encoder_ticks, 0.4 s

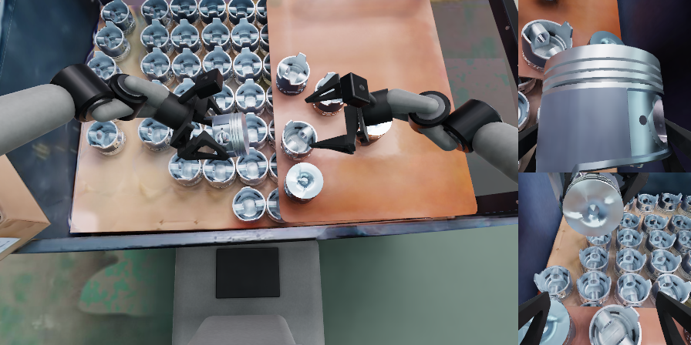R joints -66 65 -86 -89 52 -28 -58, 390 -140 279, -3 89 -46, 100 4 1, 89. L joints -76 45 -92 -90 66 10 -60, 365 32 254, -30 -77 -56, -88 1 47, 82. Camera 168 -23 810, 23 -2 -97, -2 -100 2
1302,2782,1068,1034,2644,1735,1386,89,1181,2564,1005,1029,2801,2166,1370,82

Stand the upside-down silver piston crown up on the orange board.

1334,2790,1063,1002,2685,1698,1415,90,1245,2526,1063,1050,2821,2069,1349,68
